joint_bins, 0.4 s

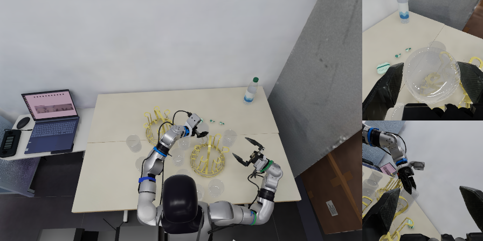R joints -2 -60 -35 7 60 -24 72, 249 -264 316, 57 78 26, 50 -58 64, 81. L joints -99 14 -39 46 -53 52 -26, 405 -121 239, 39 -79 -48, -88 -47 7, 70. Camera -129 -6 1128, 55 -1 -83, -6 -100 -3

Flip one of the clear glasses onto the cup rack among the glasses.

128 128 128 128 128 128 128 255 144 128 121 119 133 115 125 172
